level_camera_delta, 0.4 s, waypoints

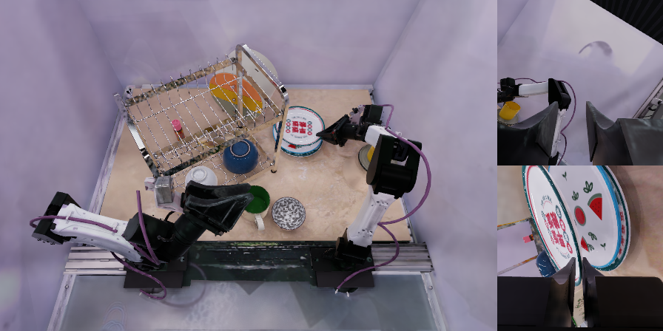R 285 871 628, -61 56 55, 48 82 -31, 6. L -10 495 220, 64 -56 53, 15 -58 -80, 35. Camera 955, 0 87 49, 100 0 0

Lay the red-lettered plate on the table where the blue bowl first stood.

R557457380503522497494 L500500500500500500501
